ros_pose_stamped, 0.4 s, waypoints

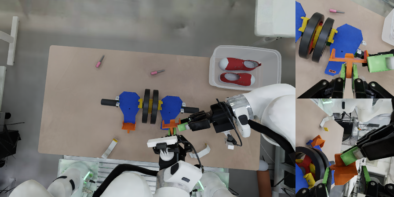R 387 -119 266, -38 87 -32, -21 26 94, 54. L 358 -90 258, 61 -12 -78, 22 -92 31, 10. Camera 448 11 819, 5 0 -100, 8 -100 0
right_pose: {position: {x: 0.3866, y: -0.1186, z: 0.2656}, orientation: {x: 0.203, y: -0.787, z: -0.574, w: 0.096}}
right_gripper: {position: 0.0539}
left_pose: {position: {x: 0.3577, y: -0.0898, z: 0.2576}, orientation: {x: 0.931, y: 0.158, z: 0.309, w: 0.115}}
left_gripper: {position: 0.0095}

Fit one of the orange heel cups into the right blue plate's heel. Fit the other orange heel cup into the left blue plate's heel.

right_pose: {position: {x: 0.3959, y: -0.1355, z: 0.2720}, orientation: {x: 0.202, y: -0.787, z: -0.574, w: 0.095}}
left_pose: {position: {x: 0.3566, y: -0.0901, z: 0.2578}, orientation: {x: 0.931, y: 0.157, z: 0.309, w: 0.115}}
left_gripper: {position: 0.0002}
